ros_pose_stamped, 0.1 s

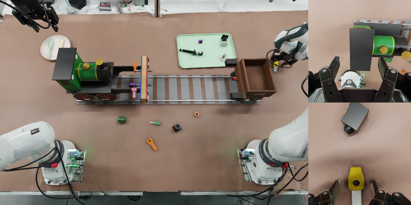R 550 -762 18, 4 -3 -100, -28 -96 1, 58. L 445 457 456, -1 1 -100, 3 -100 -1, 70. Camera -92 21 1039, 35 1 -94, 0 -100 -1
right_pose: {position: {x: 0.5502, y: -0.7616, z: 0.0184}, orientation: {x: 0.989, y: -0.144, z: 0.024, w: 0.011}}
right_gripper: {position: 0.0585}
left_pose: {position: {x: 0.4447, y: 0.4572, z: 0.4565}, orientation: {x: -1.000, y: -0.017, z: 0.003, w: 0.005}}
left_gripper: {position: 0.0699}

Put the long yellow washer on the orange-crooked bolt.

right_pose: {position: {x: 0.5502, y: -0.7616, z: 0.0184}, orientation: {x: 0.989, y: -0.144, z: 0.025, w: 0.010}}
right_gripper: {position: 0.0185}
left_pose: {position: {x: 0.4447, y: 0.4570, z: 0.4564}, orientation: {x: -1.000, y: -0.017, z: 0.003, w: 0.005}}
left_gripper: {position: 0.0697}
